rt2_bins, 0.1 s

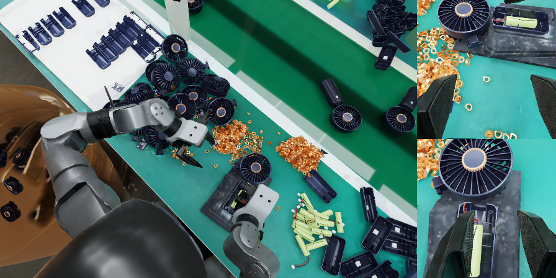R 249 -39 67, 66 25 -71, 24 -97 -11, 35. L 235 112 100, 20 -74 -65, -96 -27 2, 64. Camera 117 -10 708, 23 23 -95, 70 -72 0

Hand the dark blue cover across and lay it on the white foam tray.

0 131 123 127 127 128 131 140 128 128 128 128 128 128 52
